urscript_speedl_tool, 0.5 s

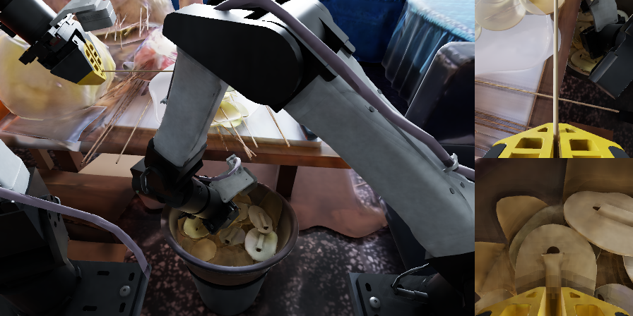R -7 520 382, 41 82 39, 62 6 -78, 8. L -216 234 432, 56 82 9, 16 0 -99, 1. Camera 798, 2 69 73, 100 -3 0

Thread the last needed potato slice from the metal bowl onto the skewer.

speedl(in_tool([0.000, 0.000, 0.001, 0.00, 0.00, 0.00]), a=5) # right
rq_move(255) # right
speedl(in_tool([0.000, 0.000, 0.000, 0.00, 0.00, 0.00]), a=5) # left
rq_move(255) # left
